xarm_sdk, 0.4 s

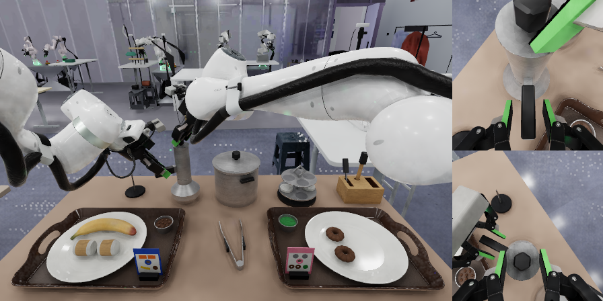R 644 154 238, 32 56 -77, 87 -49 0, 50. L 606 214 139, 33 -51 -80, -84 -54 0, 46. Camera -102 -24 555, 90 3 -43, 3 -100 -2
right.set_servo_cartesian([644.1, 153.8, 237.7, 179.7, -39.8, 60.9])
right.set_gripper_position(474)
left.set_servo_cartesian([605.7, 213.6, 138.7, 179.9, -37.3, -57.4])
left.set_gripper_position(437)

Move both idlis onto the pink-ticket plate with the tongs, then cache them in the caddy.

right.set_servo_cartesian([619.7, 122.1, 268.3, 180.1, -39.7, 59.1])
right.set_gripper_position(480)
left.set_servo_cartesian([583.2, 249.6, 174.8, 179.3, -35.9, -55.6])
left.set_gripper_position(435)
